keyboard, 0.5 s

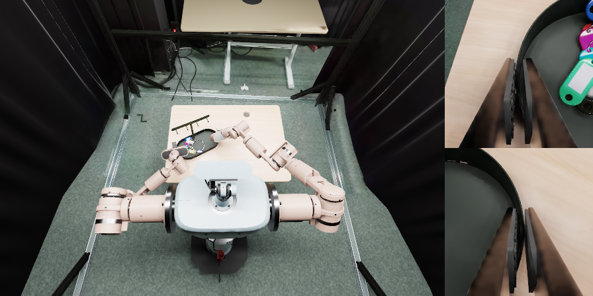R -10 1325 805, -27 82 50, 87 -1 49, 5. L -272 1322 681, -13 82 55, 97 0 23, 4. Camera 1357, 2 88 47, 100 -2 0

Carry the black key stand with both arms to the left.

R> a5 f2 s1 x5 L> a4 f3 s1 x4
